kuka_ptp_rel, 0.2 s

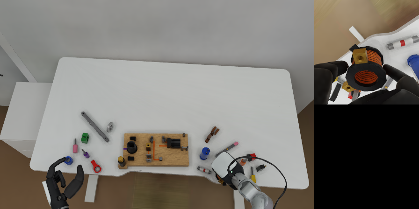R joints 15 -58 -10 7 -68 -50 5, 253 -300 70, 10 -20 -97, 68 73 -8, 57, tips -9 73 197, -14 149 199, -17 98 120, -37 101 116, -58 103 121. L joints 49 28 18 -19 -24 -20 11, 261 284 203, 92 -40 2, 39 91 15, 50, tips -6 70 202, -4 135 206, 5 92 124, 26 97 121, 46 101 126. Camera -3 -30 1193, 45 0 -89, 0 -100 0

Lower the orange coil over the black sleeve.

R: PTP_REL {A1 4.46, A2 1.69, A3 -1.50, A4 -10.22, A5 2.94, A6 2.43, A7 5.50}
R: GRIP(10.4)
L: GRIP(48.3)
